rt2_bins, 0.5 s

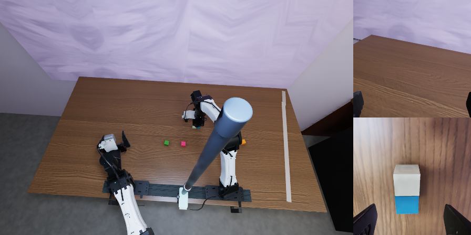R 404 -104 60, 4 1 -100, 100 2 4, 58. L 223 336 206, 95 29 -11, 29 -95 7, 96. Camera -100 18 1009, 49 1 -87, 5 -100 2

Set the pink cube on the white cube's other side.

0 89 152 129 125 134 129 74 128 128 128 128 128 128 0
